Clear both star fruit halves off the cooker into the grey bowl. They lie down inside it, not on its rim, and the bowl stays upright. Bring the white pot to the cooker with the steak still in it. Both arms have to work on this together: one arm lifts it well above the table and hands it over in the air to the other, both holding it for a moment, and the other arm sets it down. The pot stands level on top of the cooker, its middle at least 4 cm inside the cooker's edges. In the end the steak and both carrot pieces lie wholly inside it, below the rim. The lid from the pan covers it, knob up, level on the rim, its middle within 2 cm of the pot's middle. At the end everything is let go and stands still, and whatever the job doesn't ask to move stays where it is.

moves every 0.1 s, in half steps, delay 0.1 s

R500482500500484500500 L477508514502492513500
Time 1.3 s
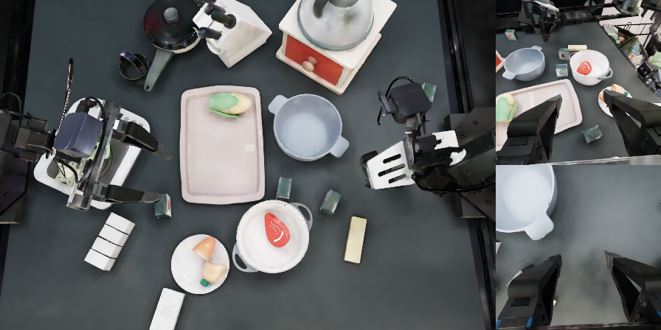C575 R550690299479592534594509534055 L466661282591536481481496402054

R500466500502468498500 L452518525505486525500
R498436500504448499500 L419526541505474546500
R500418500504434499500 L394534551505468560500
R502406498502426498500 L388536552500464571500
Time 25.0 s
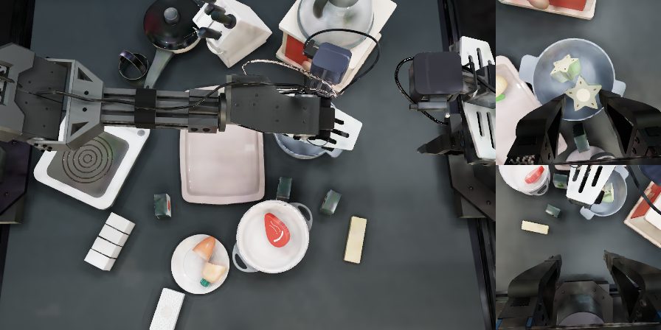C575 R554650298462593500500500600055 L524685310518594530593495463042

hold
hold
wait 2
L492514500495512507500
L483526503491524517500
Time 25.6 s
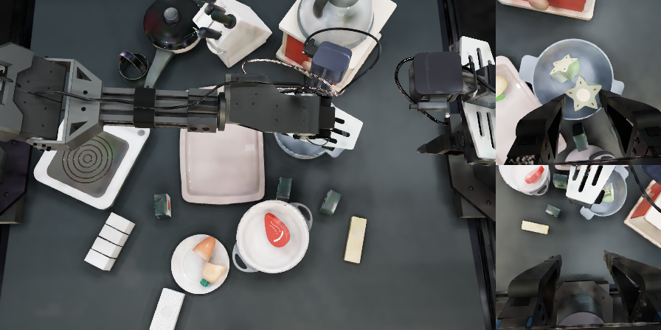C575 R554650298462593500500500600055 L524684309518594529592495460042

L481530502490526518500
L482534507489522516500
L489538504489518512500
L492544500490516510500
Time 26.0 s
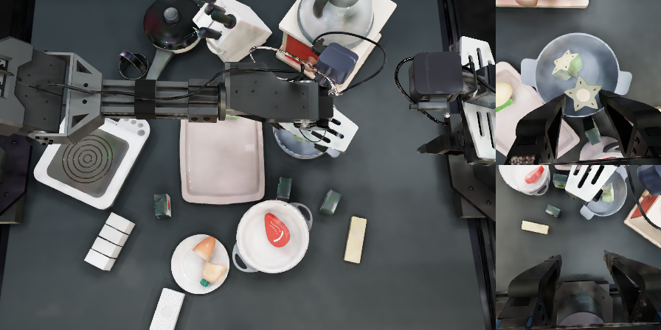C575 R554650298462593500500500600055 L521686309515597520585498447042

L494540501494510509500
L494534501497504507500
L496528501499502506512
L498526502499502504512
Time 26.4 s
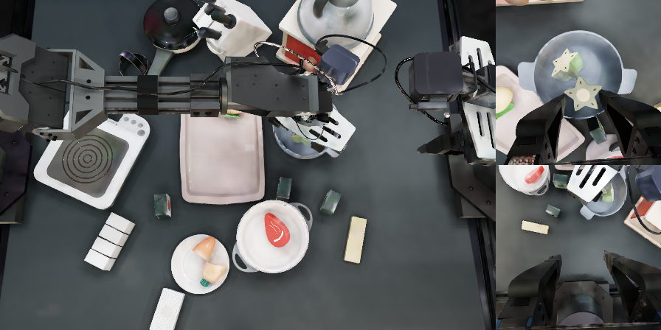C575 R554650298462593500500500600055 L521688309514598517583499444047

L498526502499500504507
L496526501
L498520502
L500512500
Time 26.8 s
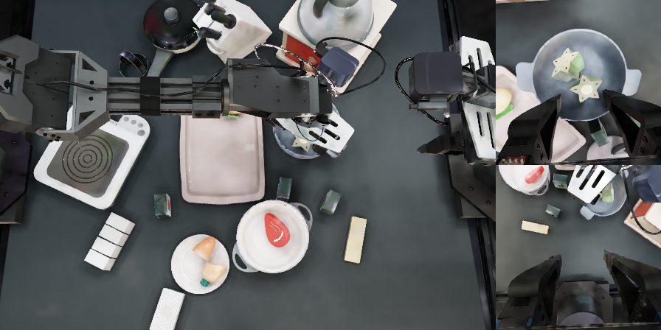C575 R554650298462593500500500600055 L520690309512598517583500444053

L502500498
L503490493500502498500
L502490492
L501494494
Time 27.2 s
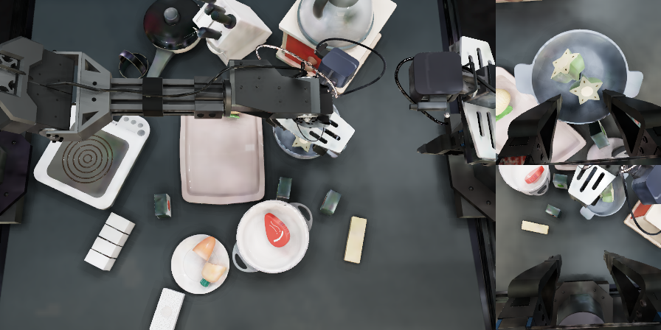C575 R554650298462593500500500600055 L521690309512598517582500443053

L501494494
L501494494
L501492494
L501492494
L501494496
L501494496
L501494496
L501494496
L500494498
L500494498
L500496498
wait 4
L500466500
L498432500
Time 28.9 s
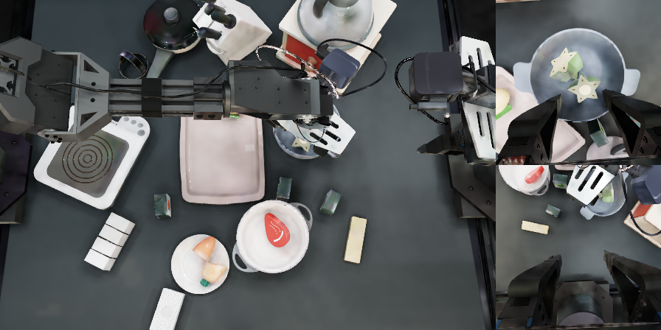C575 R554650298462593500500500600055 L520689308512598517582500443053

L487390481503504494500
L477366463506508491500
L451384427511518486494
L428414400517524485494
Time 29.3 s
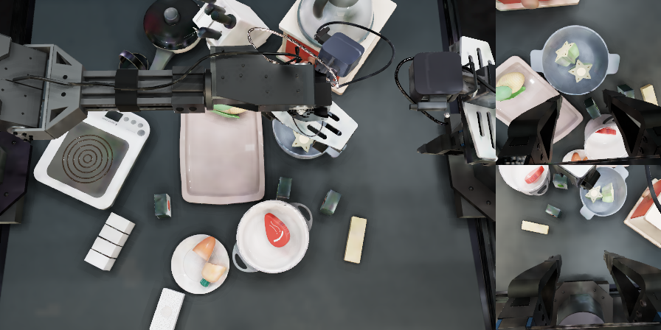C575 R554650298462593500500500600055 L516669303517597520579498439051

R472512488500488502500 L420436387520528481492
R444526475497476506500 L417444384520528479495
R404542461496462509491 L415450392520526479492
R381552452494454511491 L416452396520526481494
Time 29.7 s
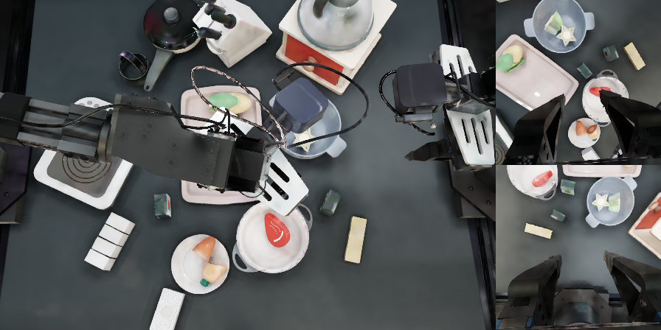C575 R545654294460592493486501599051 L501655280534590526567496426042

R370554446493450513490 L420456399520526483492
R364548445491450515494 L422460399521524484495
R362544443491450517491 L440472421519518487495
R360542444491452517494 L456482443514514492500
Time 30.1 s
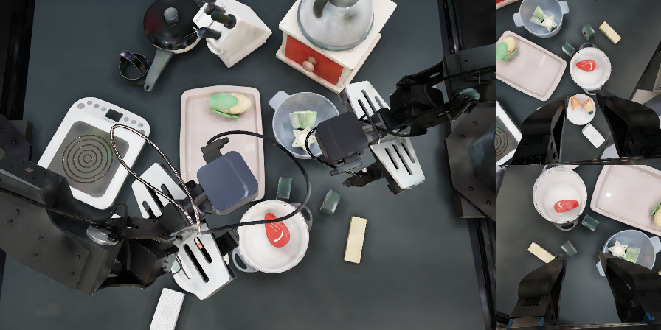C575 R522665284460589476452502588039 L487645260549583528553497415034

R364540445491454515492 L479502480509506498500
R368540446491456515494 L495512503506500501500
R399532456492466511495 L502516509506496503500
R423518467492476509500 L504518509506496503500
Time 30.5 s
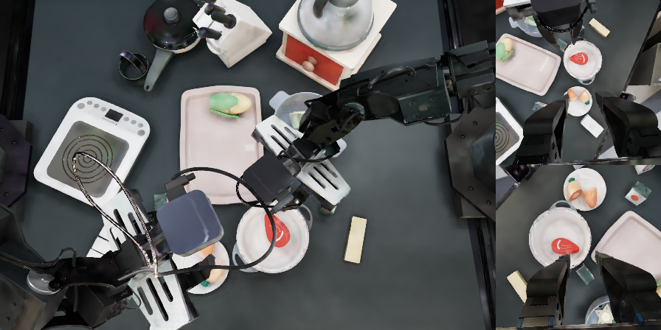C575 R500675276464585461428501570030 L483643257552581528550498413033

R457500481495488505500 L506518509504496503500
R482490490495496503500 L507518507
R495484495 L505518505
R497482495 L503518505
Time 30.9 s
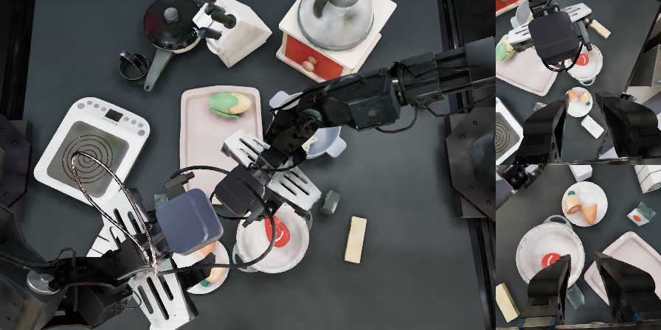C575 R496677274466584458425502566029 L484643257552580529551498414033

R496482497 L503512505
R497482495 L504508503
R498486498 L502504502
R498486498
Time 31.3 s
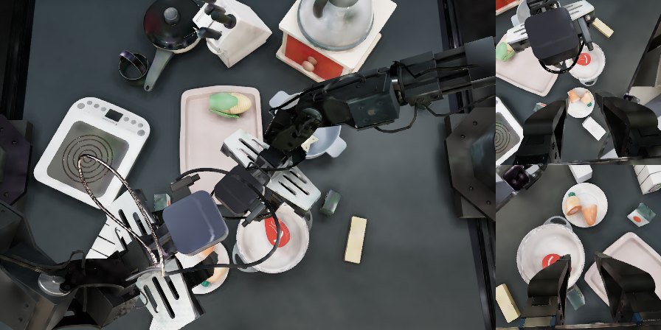C575 R495677273465583457425503566029 L484645258551581530551500414033

R500488500
R498488500
R500494500
hold
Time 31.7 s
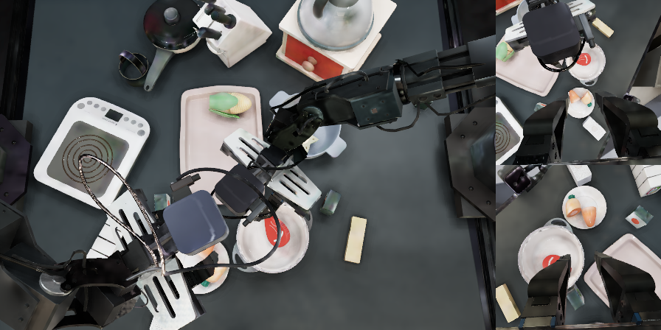C575 R495675273464583457425502566029 L484645258551581530551500414033

hold
hold
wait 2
R505536495501500496500
R508570491502498490500
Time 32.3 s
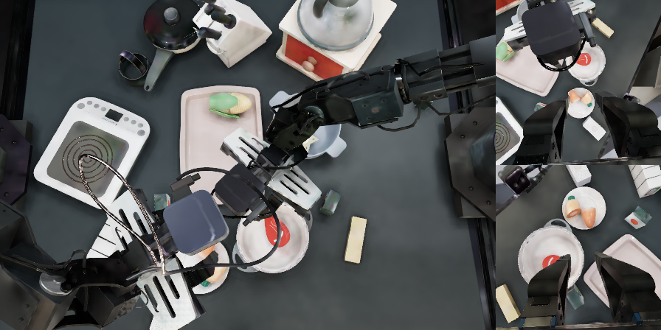C575 R495675273463582457425501566029 L484645258551581530551500414033

R512588492502498490500
R514584490500498490500
R513574496500500492500
R512568502499502494500
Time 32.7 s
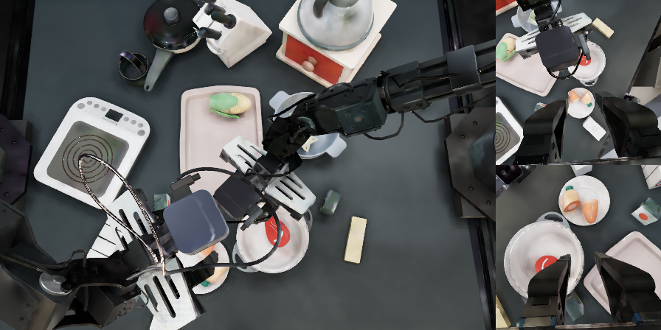C575 R494686273465583457424502566029 L484645258551581530551500414033

R511546504
R509524504
R510516502501500496471
R510516500501500496471
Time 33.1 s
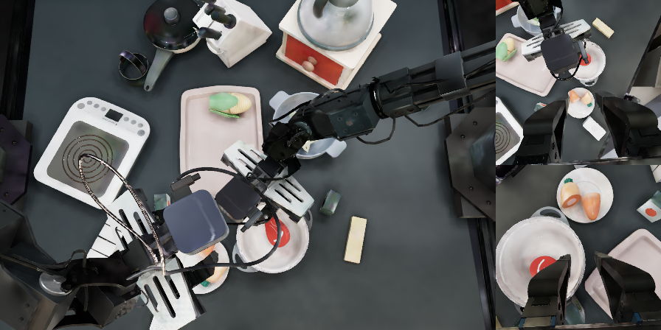C575 R494689273465583457425502566015 L484645258551581530551500414033

R510516500499500496485
R512516500499500494495
R512516500499500494495
R510516500501500494495
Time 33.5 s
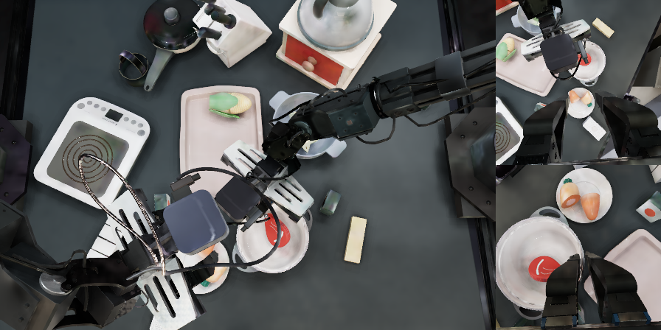C575 R494689273464583457425502566006 L484645258551581530551500414033

R505482497501500496495
R497444495500500500495
R493404495
R487370495501498506495
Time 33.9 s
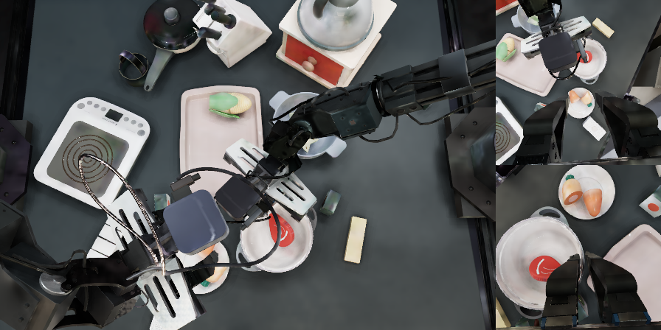C575 R496684274467584458426505567006 L484645258551581530551500414033

R487358495500496508495
R489358494501496506495
R466376510501508506495
R442396525501520506495
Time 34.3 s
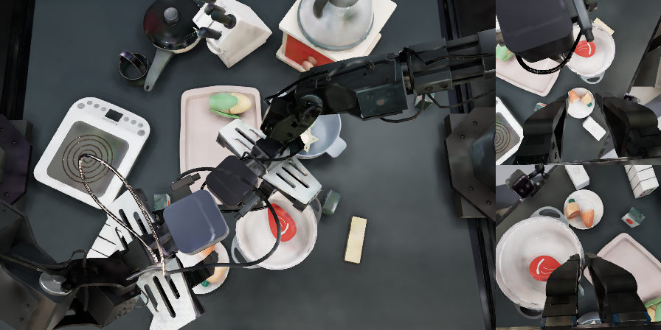C575 R494664275467585458427505568006 L484645258551581530551500414033

R418444545502534509495
R403488557501542506495
R414512555501536504495
R428512545501528504495
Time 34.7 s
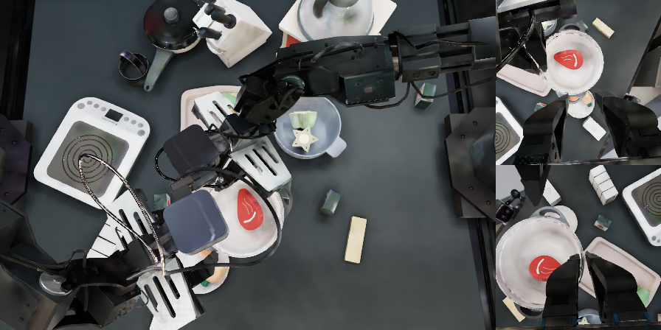C575 R481660282458585467443504582006 L484645258551581530552500414033

R455500524501514506495
R474492509501506506495
R483484503501502506495
R485486501
